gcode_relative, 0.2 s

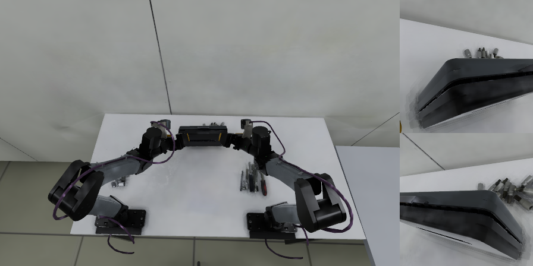R 341 -138 134, 67 61 -43, 34 -77 -54, 93. L 334 95 124, 71 -53 -47, -25 -81 53, 93. Camera -136 -11 947, 51 1 -86, 3 -100 1

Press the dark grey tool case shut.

T1 G91 G1 X-0.7 Y1.1 Z-0.3 A0.0 B-0.2 C0.1 S93.0
T2 G91 G1 X0.0 Y0.0 Z0.0 A0.1 B-0.1 C0.0 S93.0
